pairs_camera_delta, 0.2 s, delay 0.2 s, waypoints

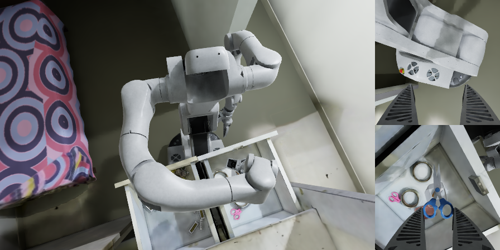R 279 221 830, 21 29 94, 30 -93 22, 70. L 249 36 1351, -9 59 80, -43 -75 50, 119. Base. Camera 1055, 0 -23 -97

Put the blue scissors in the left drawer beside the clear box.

R: position x=+22 y=-18 z=+5 rotation rx=+0.0 ry=-0.5 rz=-3.5 grip=-40 | L: position x=+0 y=-1 z=+0 rotation rx=+0.1 ry=+0.2 rz=+0.2 | base forward=-1 left=+0 turn_left=+0.1
